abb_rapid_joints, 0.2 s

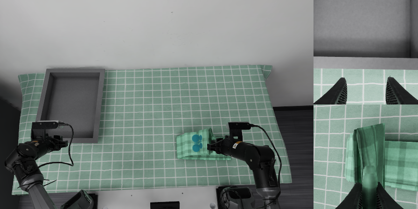R joints 1 51 -45 19 66 -3, 188 -226 209, 36 30 -88, 4 -95 -31, 12. L joints 37 64 -48 -23 59 48, 236 382 194, 45 -2 -89, -3 -100 1, 35. Camera 13 3 1046, 38 -2 -93, -5 -100 0
T_ROB_R: MoveAbsJ [1.4,51.2,-44.7,19.2,66.0,-3.1], vmax, fine, tool0;
T_ROB_R: g_MoveTo 11.8;
T_ROB_L: MoveAbsJ [37.3,64.1,-47.8,-23.1,59.3,47.5], vmax, fine, tool0;
T_ROB_L: g_MoveTo 34.8;

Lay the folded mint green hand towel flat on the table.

T_ROB_R: MoveAbsJ [-10.8,50.2,-41.6,25.3,67.4,-18.6], vmax, fine, tool0;
T_ROB_R: g_MoveTo 0.0;
T_ROB_L: g_MoveTo 35.3;
